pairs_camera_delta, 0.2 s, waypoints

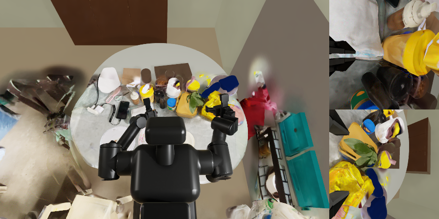R 329 -33 1245, -23 -39 89, 97 -20 16, 107. L -96 21 1428, 0 -15 99, 97 -24 -4, 9. Camera 1330, 0 -48 -87

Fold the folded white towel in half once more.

L: position x=-7 y=-9 z=-31 rotation rx=+3.6 ry=+5.4 rz=-5.1 grip=-9
